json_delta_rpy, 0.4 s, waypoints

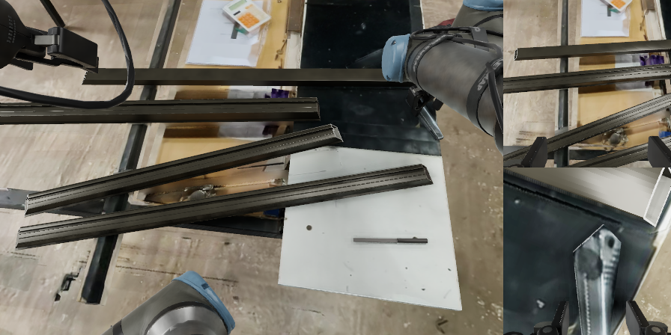R 648 -316 23, 0 -1 -100, 40 -92 1, 53. L 375 307 417, 49 0 -87, 1 -100 0, 87. Camera 75 -2 751, 45 11 -89, 12 -99 -6

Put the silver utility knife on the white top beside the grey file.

{"right": {"position": {"x": 0.1, "y": 1.2, "z": -10.3}, "rotation": {"roll": 0.1, "pitch": 0.4, "yaw": 0.0}, "grip": 0.20}}
